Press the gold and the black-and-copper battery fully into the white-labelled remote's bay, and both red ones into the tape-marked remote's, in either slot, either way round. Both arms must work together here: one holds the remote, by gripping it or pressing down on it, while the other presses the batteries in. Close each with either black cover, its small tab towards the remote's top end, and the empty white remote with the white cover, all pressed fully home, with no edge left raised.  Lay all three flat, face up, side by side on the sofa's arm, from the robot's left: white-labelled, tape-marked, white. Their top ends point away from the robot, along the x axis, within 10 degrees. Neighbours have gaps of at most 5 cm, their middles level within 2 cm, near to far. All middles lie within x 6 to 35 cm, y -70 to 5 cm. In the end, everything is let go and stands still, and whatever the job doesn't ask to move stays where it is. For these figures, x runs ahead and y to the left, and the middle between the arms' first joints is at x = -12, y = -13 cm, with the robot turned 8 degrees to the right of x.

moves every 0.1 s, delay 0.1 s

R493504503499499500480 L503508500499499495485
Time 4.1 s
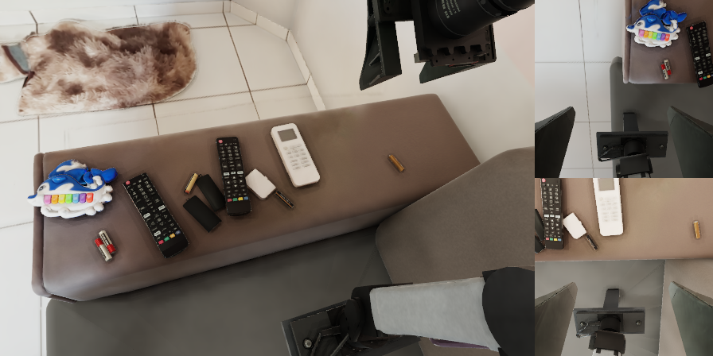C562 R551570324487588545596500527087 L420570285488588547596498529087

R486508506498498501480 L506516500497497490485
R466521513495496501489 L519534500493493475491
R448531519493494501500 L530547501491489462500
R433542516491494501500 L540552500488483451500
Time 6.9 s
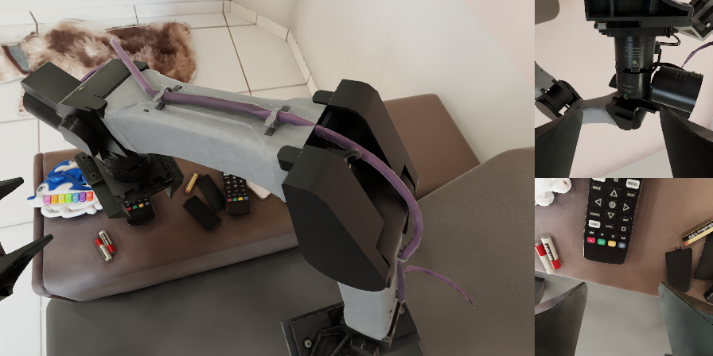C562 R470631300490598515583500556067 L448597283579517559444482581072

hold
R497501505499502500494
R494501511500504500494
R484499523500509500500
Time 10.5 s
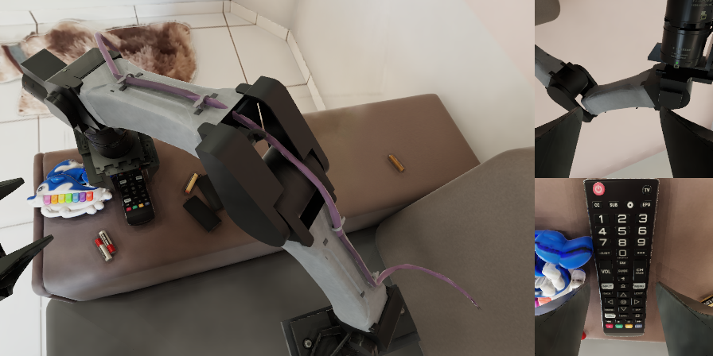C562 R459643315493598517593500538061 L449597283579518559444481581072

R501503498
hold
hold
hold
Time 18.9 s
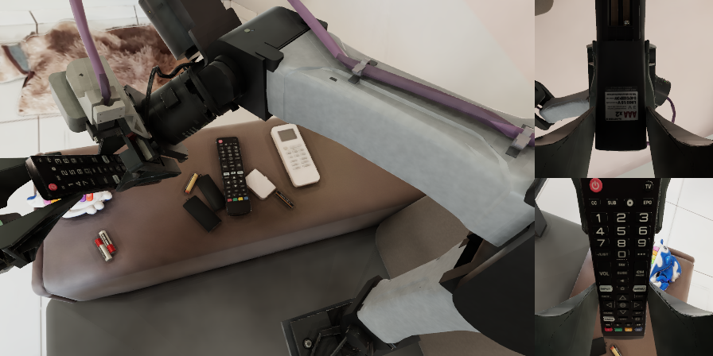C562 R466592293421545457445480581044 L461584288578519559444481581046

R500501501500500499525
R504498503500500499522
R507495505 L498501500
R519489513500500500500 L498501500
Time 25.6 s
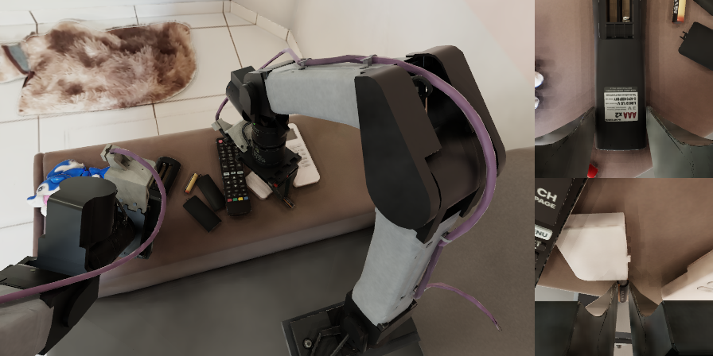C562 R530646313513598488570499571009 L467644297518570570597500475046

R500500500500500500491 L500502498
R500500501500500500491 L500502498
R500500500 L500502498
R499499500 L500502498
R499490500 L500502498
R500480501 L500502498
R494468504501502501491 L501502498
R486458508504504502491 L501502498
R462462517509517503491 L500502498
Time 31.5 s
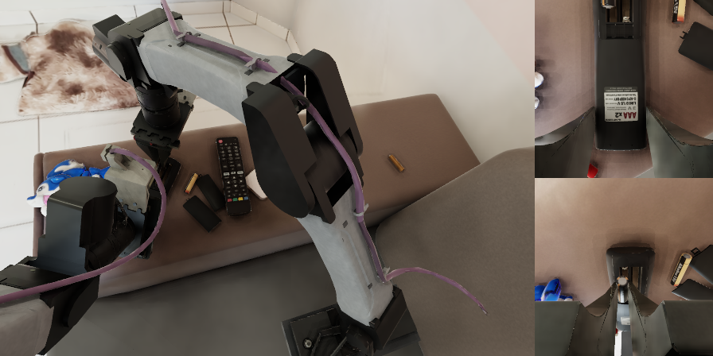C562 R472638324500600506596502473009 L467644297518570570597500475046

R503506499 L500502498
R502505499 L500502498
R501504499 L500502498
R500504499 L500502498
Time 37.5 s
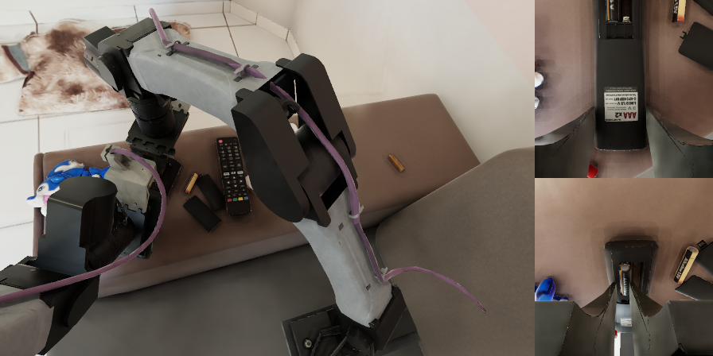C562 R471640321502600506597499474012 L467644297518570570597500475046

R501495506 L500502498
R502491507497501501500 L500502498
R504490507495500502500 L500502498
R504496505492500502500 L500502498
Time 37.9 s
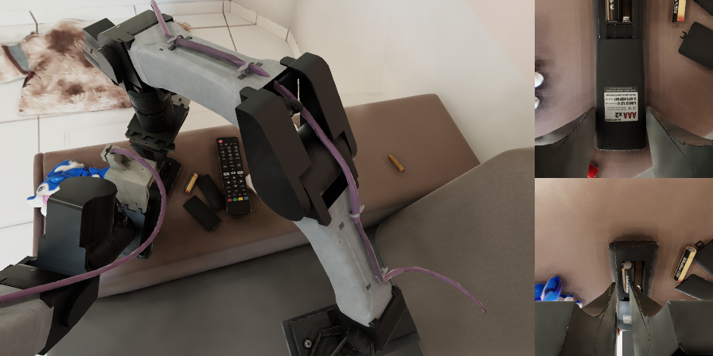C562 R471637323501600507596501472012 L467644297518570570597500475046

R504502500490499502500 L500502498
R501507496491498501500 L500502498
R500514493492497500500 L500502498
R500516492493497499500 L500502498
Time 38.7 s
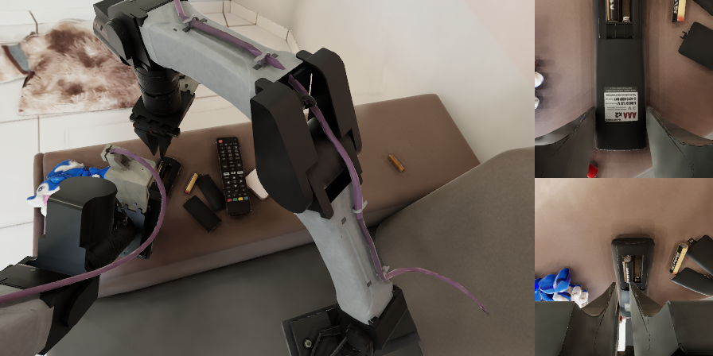C562 R472633326498600503596503472012 L467644297518570570597500475046

R501511495496499498500 L500502498
R501505498 L500502498
L500502498
L500502498
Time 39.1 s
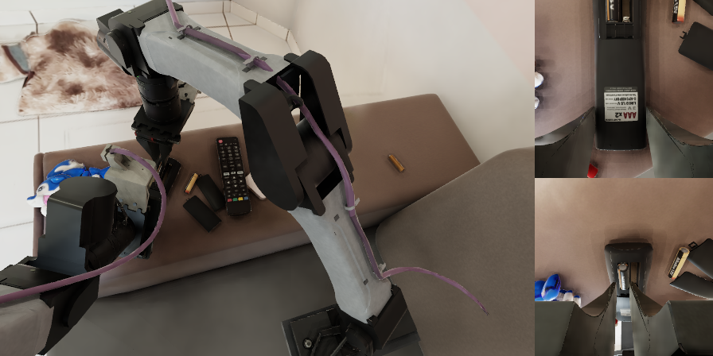C562 R472637324500600498596500473012 L467644297518570570597500475046

L500502498
L500502498
L500502498
L500502498
R500501500500500500494 L500502498
R501503500500500500494 L500502498
R501507500 L500502498
R502511499 L500502498
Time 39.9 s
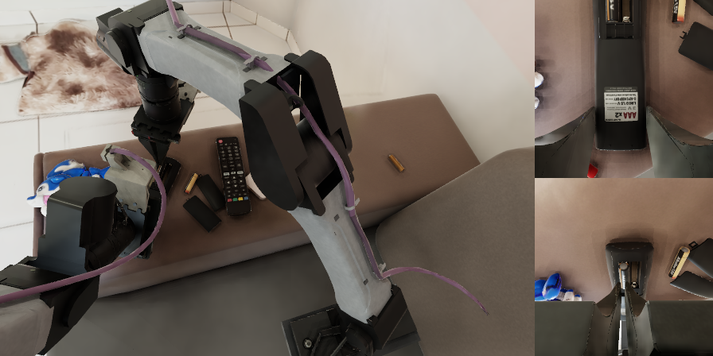C562 R472637324499600498596500473003 L467644297518570570597500475046

R506519498499500497500 L500502498
R511527495498500494500 L500502498
R516537493496499490500 L500502498
R522547492495499487500 L500502498
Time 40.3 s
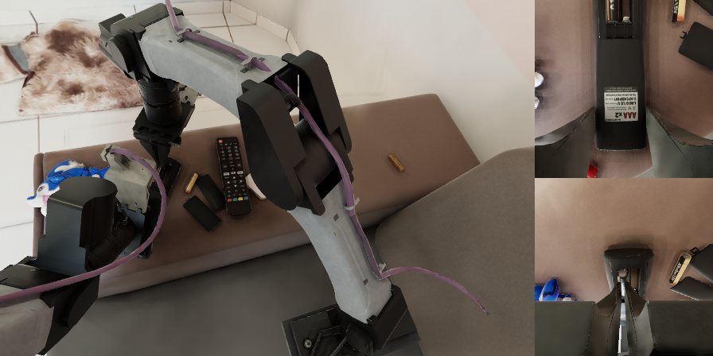C562 R472640324500600498596499473003 L467644297518570570597500475046

R526551490495499485500 L500502498
R532559487494499482500 L500502498
R533561486493499481500 L500502498
R533562487494499481500 L500502498
R531557488494499483500 L500502498
R528552489495499484500 L500502498
R517532493497499490500 L500502498
R506511496500499495500 L500502498
R502495494501499498500 L500502498
R497478493502499501500 L500502498
R497475494502499502500 L500502498
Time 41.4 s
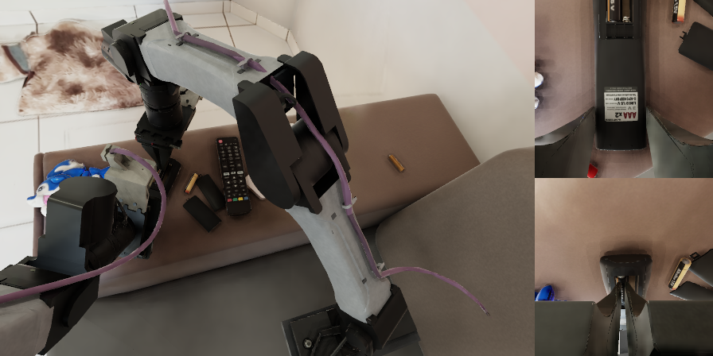C562 R473641323501600496596498473003 L467644297518570570597500475046

R496473494503499502500 L500502498
R493475497504499504500 L500502498
R492477497504499504500 L500502498
R493478498504499504500 L500502498
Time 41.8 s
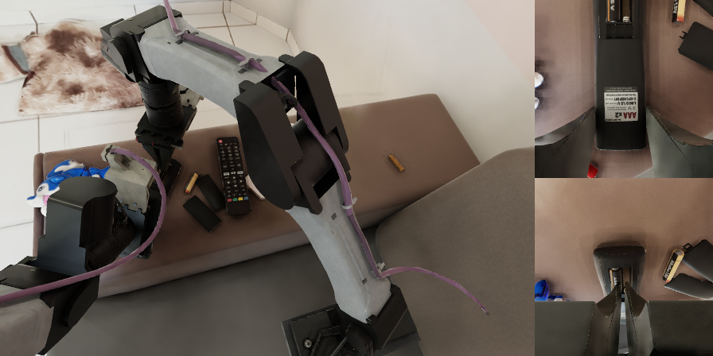C562 R474639322503600495596496473003 L467644297518570570597500475046

R493480498504500504500 L500502498
R493480498504500504500 L500502498
R493480498504500504500 L500502498
R494483498504500503500 L500502498
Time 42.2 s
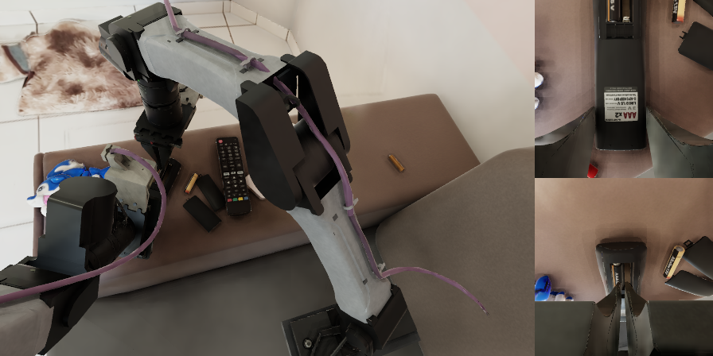C562 R473637322501600496596498474003 L467644297518570570597500475046

R497492499 L500502498
L500502498
R503504500 L500502498
R503504500 L500502498
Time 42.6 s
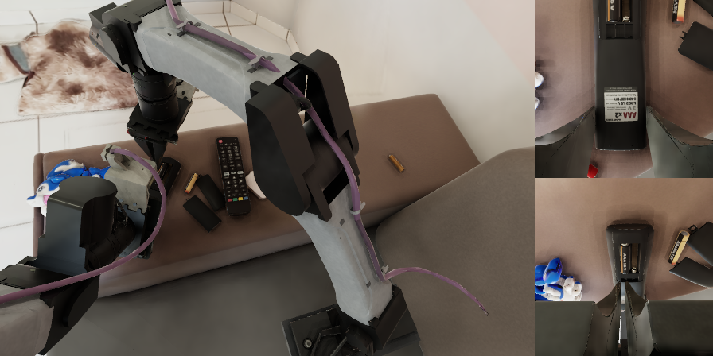C562 R471633322498600499596501474003 L467644297518570570597500475046

R503504500 L500502498
R503504500 L500502498
R503504500 L500502498
R503504500 L500502498
R502503500 L500502498
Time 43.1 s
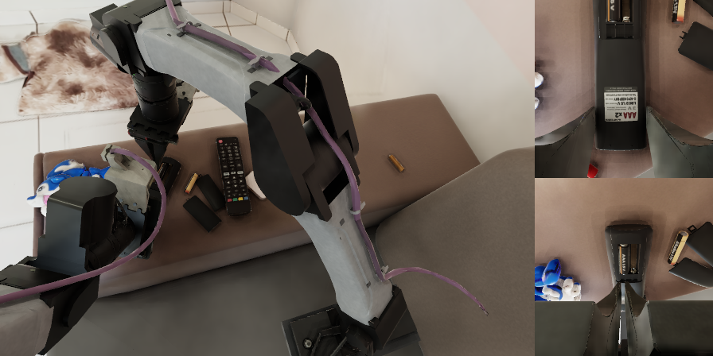C562 R472633321499600499596501473003 L467644297518570570597500475046

R501502500 L500502498
R501502500 L500502498
L500502498
L500502498
L500502498
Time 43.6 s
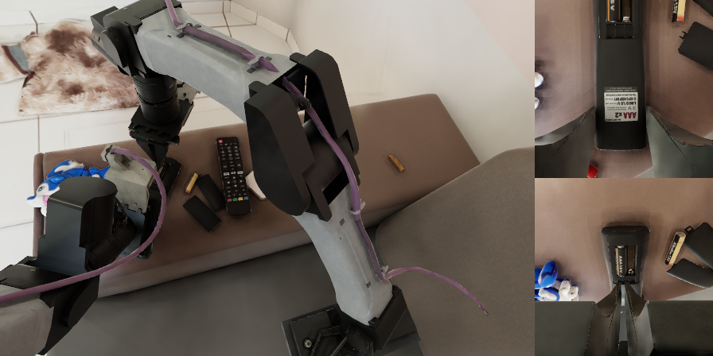C562 R472634321500600498596500473003 L467644297518570570597500475046

L500502498
R502498500501500500516 L500502498
R504496499503501501516 L500502498
R512492497507503501509 L500502498
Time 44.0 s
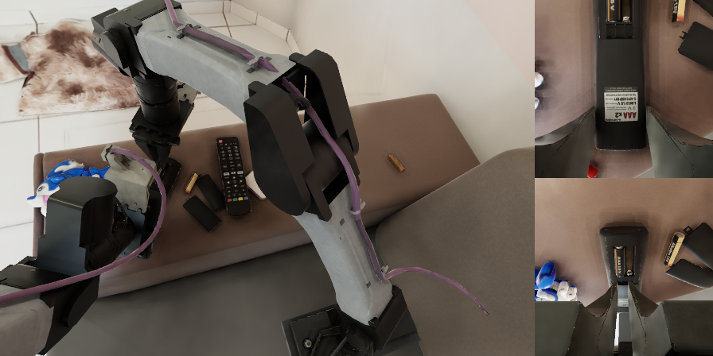C562 R473635321501600498596499473014 L467644297518570570597500475046

R519484494512504501500 L500502498
R526487491514506499500 L500502498
R529496490515507497500 L500502498
R524506491510506495500 L500502498
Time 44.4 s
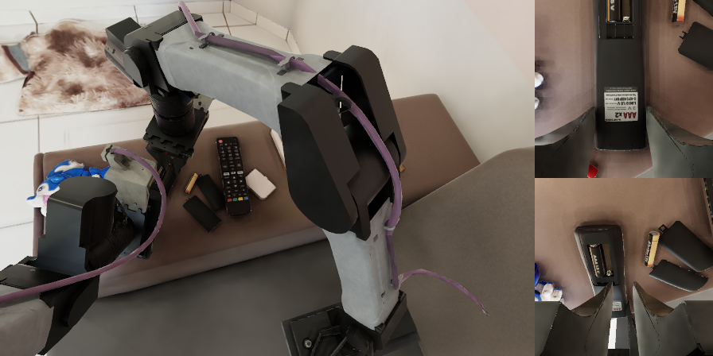C562 R480634318500600509595502470018 L467644297518570570597500475046

R519510494507505494500 L500502498
R509506500505503497500 L500502498
R503499501504501499500 L500502498
R498494502503500501500 L500502498
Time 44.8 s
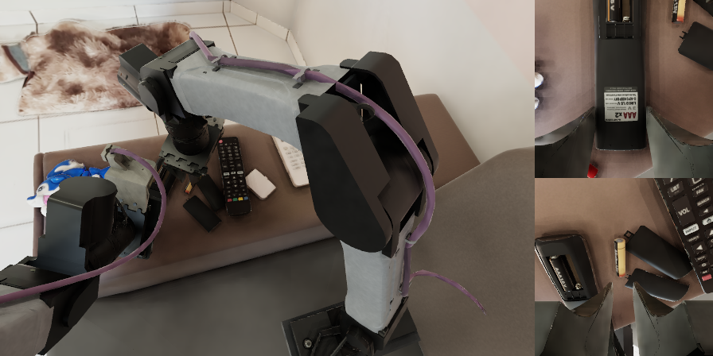C562 R486638315507599514594498466018 L467644297518570570597500475046

R497493502 L500502498
R496493502 L500502498
R496494501 L500502498
R497494501 L500502498
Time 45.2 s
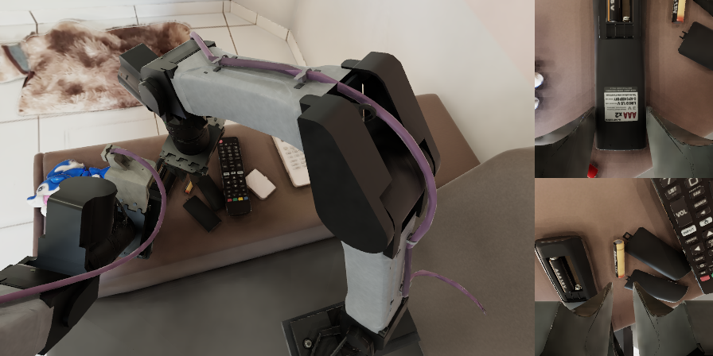C562 R486638316507599515594498465018 L467644297518570570597500475046

R497496501 L500502498
R499498501 L500502498
L500502498
L500502498
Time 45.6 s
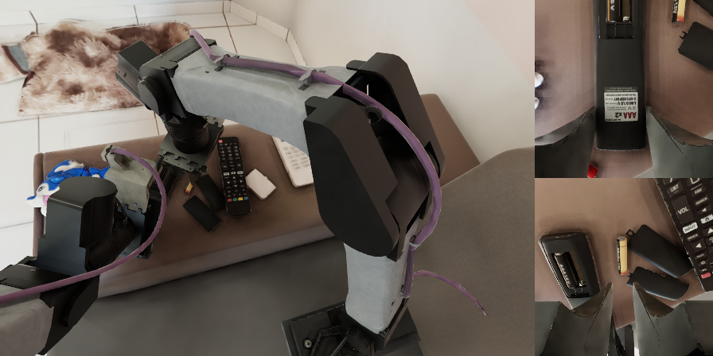C562 R486636316506598516594500466018 L467644297518570570597500475046

R500503503 L500502498
R501507505500501500500 L500502498
R502513504 L500502498
R504519503 L500502498
R507520500498501497500 L500502498
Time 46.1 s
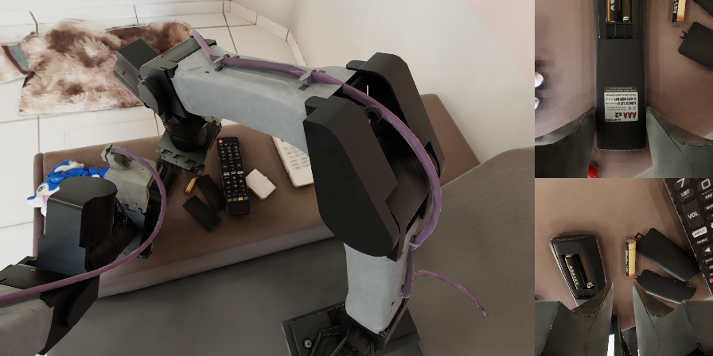C562 R484637317503598519594503466018 L467644297518570570597500475046

R508519499497501496500 L500502498
R508520499497501496500 L500502498
R508523499497501496500 L500502498
R509526498496501496500 L500502498
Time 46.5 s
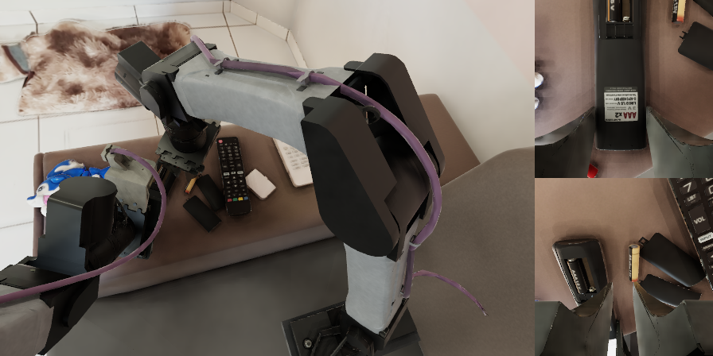C562 R483638318502598520594505466018 L467644297518570570597500475046

R510528497496501495500 L500502498
R510527496496501495500 L500502498
R510526496495501495500 L500502498
R510522497495501495500 L500502498
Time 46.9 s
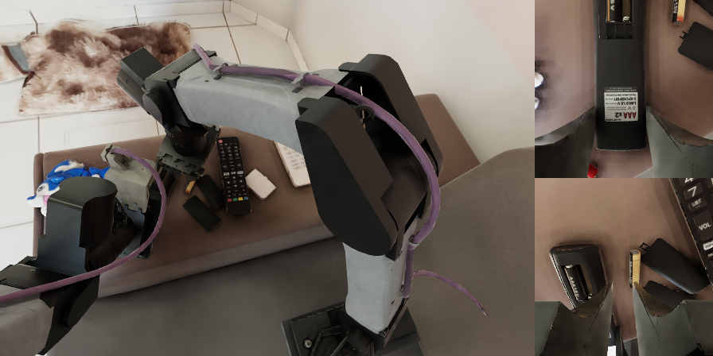C562 R483640318502598520594505466018 L467644297518570570597500475046

R509521497496501495500 L500502498
R508519497496501496500 L500502498
R509519497496501496500 L500502498
R509519497496501495500 L500502498
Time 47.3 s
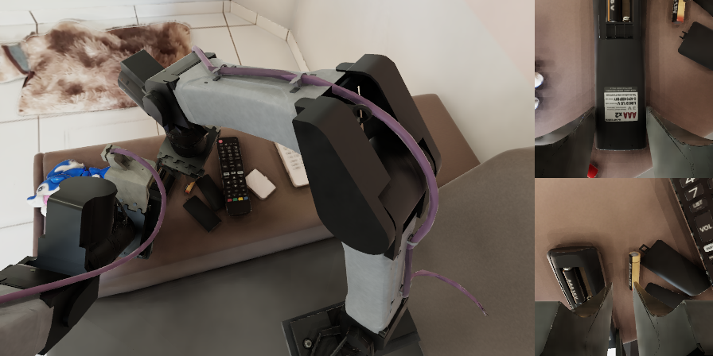C562 R483641318502598520594505466018 L467644297518570570597500475046

R509519497496501495500 L500502498
R507515497496501496500 L500502498
R506510498497500497500 L500502498
R505510498497500497500 L500502498
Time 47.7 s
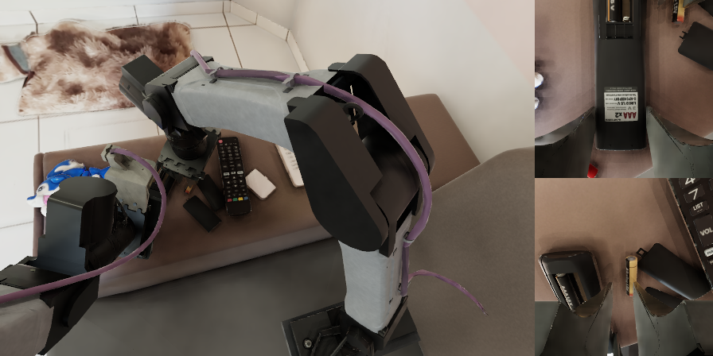C562 R484643317504598519594503466018 L467644297518570570597500475046

R505506498497500497500 L500502498
R505501498497500498500 L500502498
R504488499 L500502498
R504476499 L500502498
R498471503 L500502498
R491469507503499504500 L500502498
R493476506503499504500 L500502498
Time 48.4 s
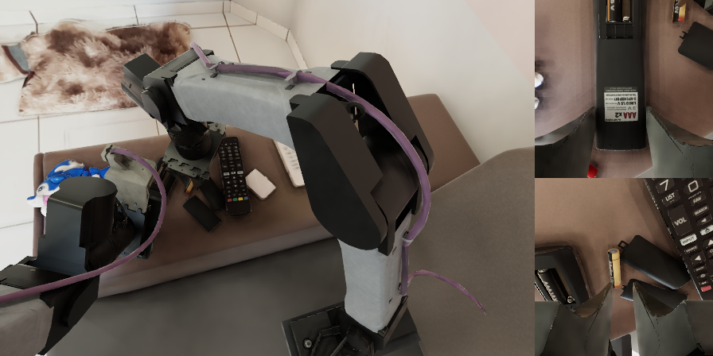C562 R487641315509599514594496465018 L467644297518570570597500475046

R493482506503499505500 L500502498
R493483506503499505500 L500502498
R494483505503499504500 L500502498
R494483505503499504500 L500502498
R494483505503499504500 L500502498
R494483505503499504500 L500502498
R494483505503499504500 L500502498
R494483505503499504500 L500502498
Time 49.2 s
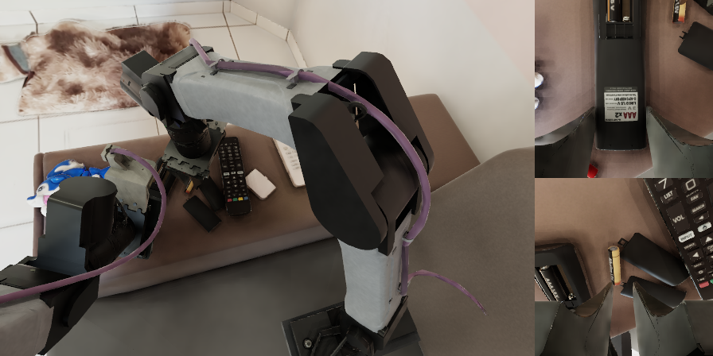C562 R487640315510599514594496465018 L467644297518570570597500475046

R494485504503499504500 L500502498
R496489503502499503500 L500502498
R499495501 L500502498
L500502498
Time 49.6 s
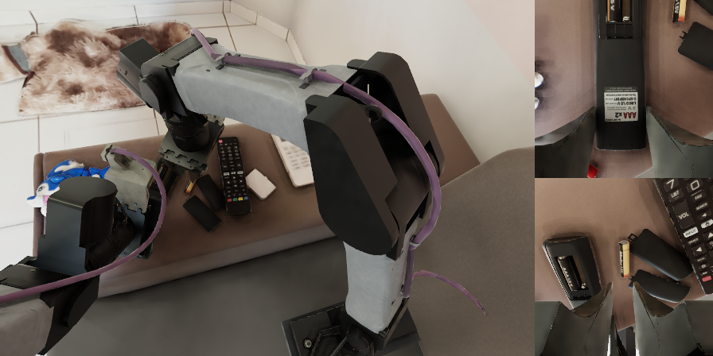C562 R485636317506598517594501465018 L467644297518570570597500475046

L500502498
L500502498
R500505498 L500502498
R499509497 L500502498
R500515495 L500502498
R500521494 L500502498
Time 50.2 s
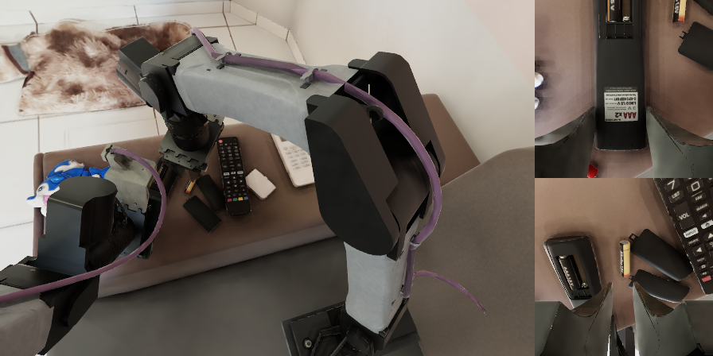C562 R485636317505598518594501466018 L467644297518570570597500475046

R503522492 L500502498
R504520492497500498500 L500502498
R504520493497500498500 L500502498
R504522493497500497500 L500502498
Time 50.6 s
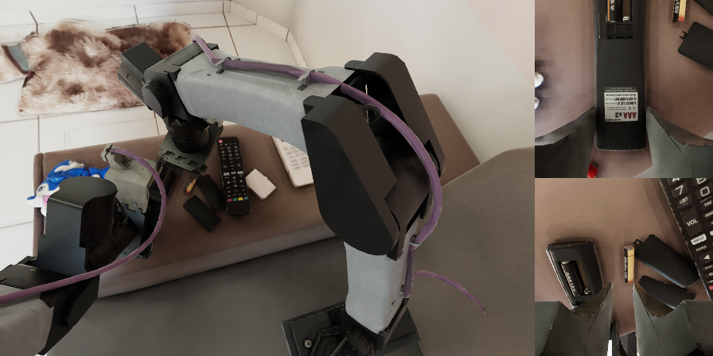C562 R485638318504598519594503466018 L467644297518570570597500475046

R505525492497500497500 L500502498
R505527492497500497500 L500502498
R506527492496500496500 L500502498
R506525492496500496500 L500502498
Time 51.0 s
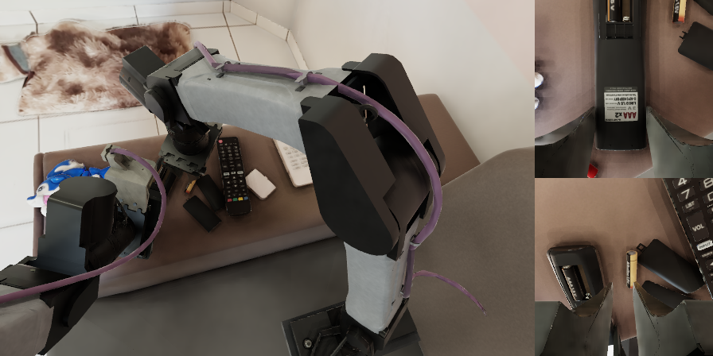C562 R484640318503598520594505466018 L467644297518570570597500475046

R506524492496500496500 L500502498
R506524491496500496500 L500502498
R507523491496500495500 L500502498
R507523491496500495500 L500502498
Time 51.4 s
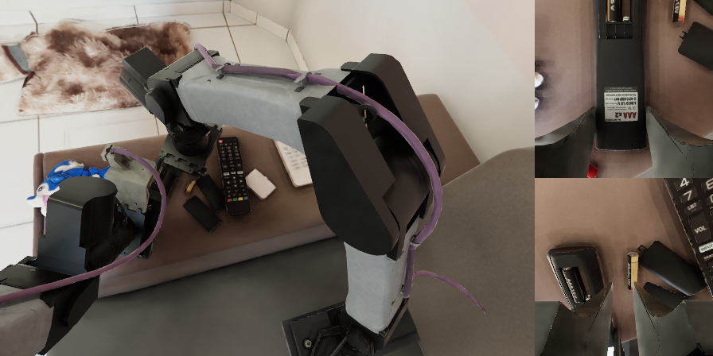C562 R484640318502598521594505466018 L467644297518570570597500475046

R507522491496500495500 L500502498
R505519492496500496500 L500502498
R502510495 L500502498
R499503498 L500502498
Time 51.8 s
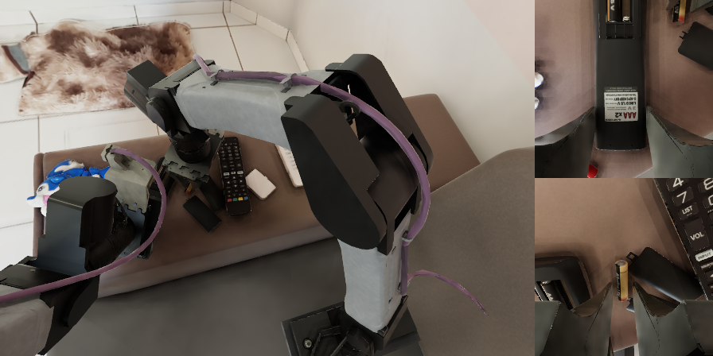C562 R486645316506598517594500466018 L467644297518570570597500475046

R499501499 L500502498
R499501498 L500502498
R499500498500500500481 L500502498
R499500499500500500481 L500502498
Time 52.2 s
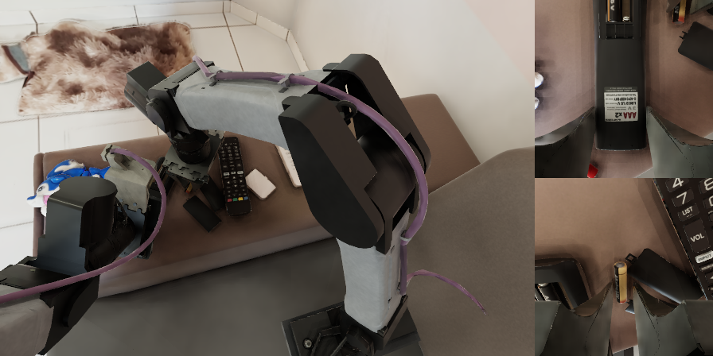C562 R486646316506598517594500466014 L467644297518570570597500475046

R498498499500500501491 L500502498
R498497499500500501491 L500502498
R498486499500500501491 L500502498
R498475499 L500502498
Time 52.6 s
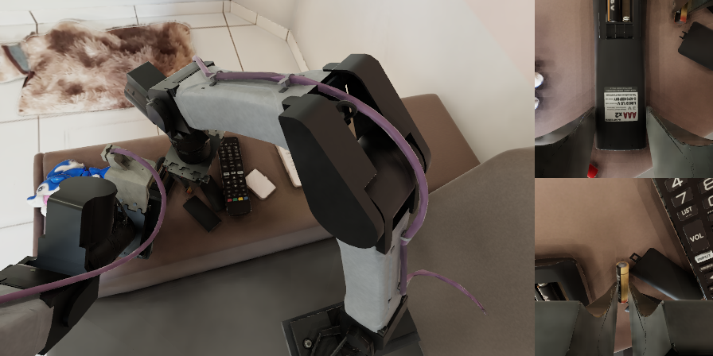C562 R486646316507598517594500466009 L467644297518570570597500475046

R494463502499500502491 L500502498
R486452508499500505491 L500502498
R470457513495497508491 L500502498
R461468514490495510491 L500502498
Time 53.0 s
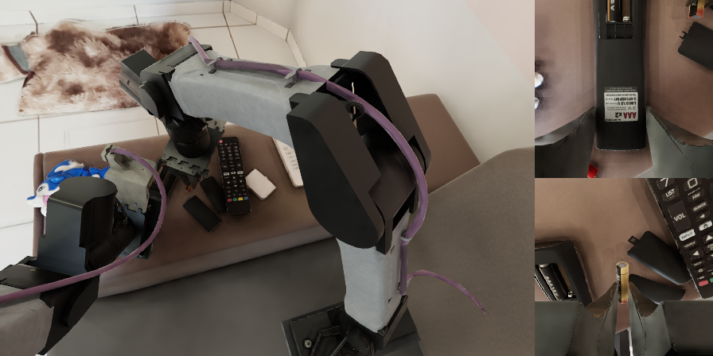C562 R486638316509599512594496466009 L467644297518570570597500475046

R462488511488494509491 L500502498
R471502505487494506491 L500502498
R483504502491496505491 L500502498
R490501503495497505491 L500502498
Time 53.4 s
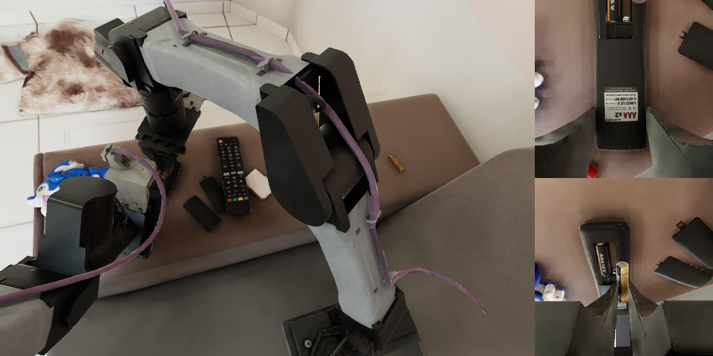C562 R475635318503600501596498472009 L467644297518570570597500475046

R495495503498499504491 L500502498
R497494504499499503491 L500502498
R497494505 L500502498
R497494505 L500502498
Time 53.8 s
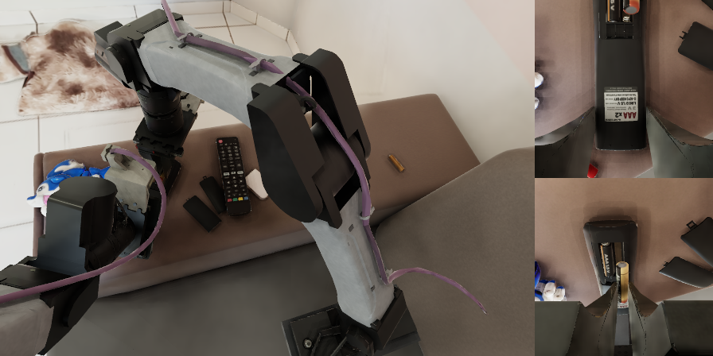C562 R474636317502600498596498473009 L467644297518570570597500475046

R497494505 L500502498
R498494505 L500502498
R498495504 L500502498
R499497502 L500502498
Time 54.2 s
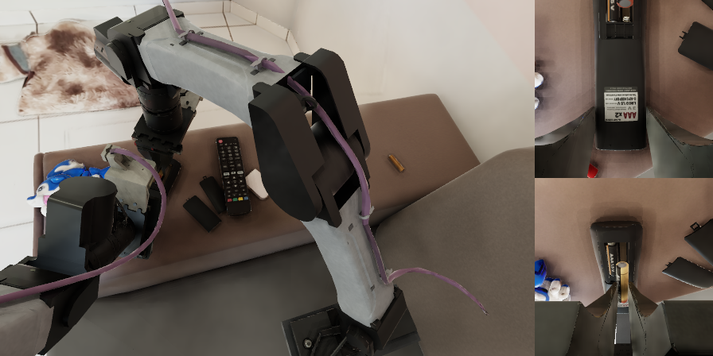C562 R473635319500600499596500474009 L467644297518570570597500475046

L500502498
L500502498
L500502498
L500502498
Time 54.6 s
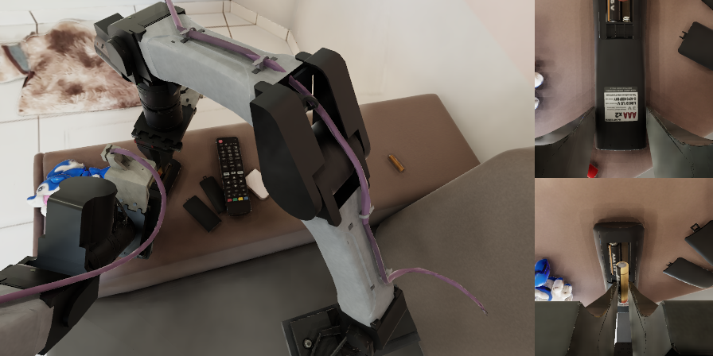C562 R473635319499600499597500474009 L467644297518570570597500475046

L500502498
L500502498
R500502499498500500491 L500502498
R500505497496500501491 L500502498
R500508496493500502491 L500502498
R500510494491500503491 L500502498
R500509495493500502491 L500502498
